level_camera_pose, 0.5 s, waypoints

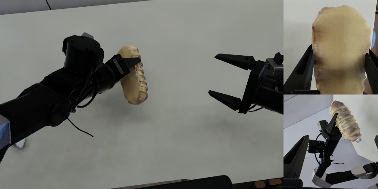R 166 490 233, -81 30 50, 6 89 -45, 97. L -33 550 287, 57 59 57, 65 -75 13, 65. Camera 660, 0 93 36, 100 0 0
R541623308419530550506589455097 L492637322557559557565425513065

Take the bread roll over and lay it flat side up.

R543621308420529552504590456097 L491645322531582548594466498025
